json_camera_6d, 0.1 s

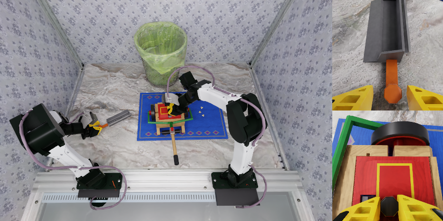R 20 -2 877, -64 42 64, -9 -87 48, 17. L -359 83 906, 67 -3 74, 52 74 -44, 33. Camera 853, -1 -50 -87
{"right": {"position": [0.020, -0.002, 0.877], "rotation": [-0.762, -0.251, -0.597, -0.090, -0.872, 0.482], "gripper": 0.017}, "left": {"position": [-0.359, 0.083, 0.906], "rotation": [0.531, -0.676, -0.511, 0.516, 0.736, -0.439], "gripper": 0.033}}

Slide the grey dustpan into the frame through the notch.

{"right": {"position": [0.023, -0.004, 0.878], "rotation": [-0.767, -0.256, -0.588, -0.078, -0.873, 0.482], "gripper": 0.000}, "left": {"position": [-0.356, 0.085, 0.911], "rotation": [0.542, -0.671, -0.506, 0.511, 0.741, -0.436], "gripper": 0.032}}
